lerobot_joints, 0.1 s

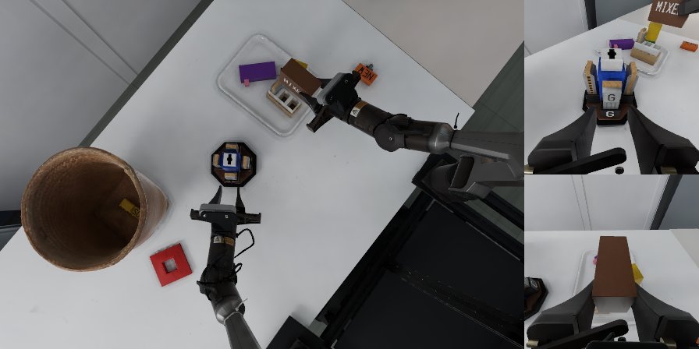R joints 22 89 -38 48 -21 -34, 410 -227 160, 86 -1 -52, -2 -100 -1, 41. L joints -13 112 -52 67 -41 -42, 410 80 97, 51 -70 -50, -81 -59 0, 42. Camera 335 44 938, 5 -6 -100, -77 -64 0
{"right_j1.pos": 21.9, "right_j2.pos": 88.8, "right_j3.pos": -37.9, "right_j4.pos": 48.3, "right_j5.pos": -20.9, "right_j6.pos": -34.5, "right_grip.pos": 41, "left_j1.pos": -13.2, "left_j2.pos": 111.7, "left_j3.pos": -51.7, "left_j4.pos": 67.5, "left_j5.pos": -40.7, "left_j6.pos": -41.6, "left_grip.pos": 42}

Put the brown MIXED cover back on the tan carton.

{"right_j1.pos": 24.5, "right_j2.pos": 90.8, "right_j3.pos": -40.7, "right_j4.pos": 54.7, "right_j5.pos": -22.6, "right_j6.pos": -39.7, "right_grip.pos": 0, "left_j1.pos": -13.2, "left_j2.pos": 111.7, "left_j3.pos": -51.7, "left_j4.pos": 67.5, "left_j5.pos": -40.7, "left_j6.pos": -41.6, "left_grip.pos": 43}
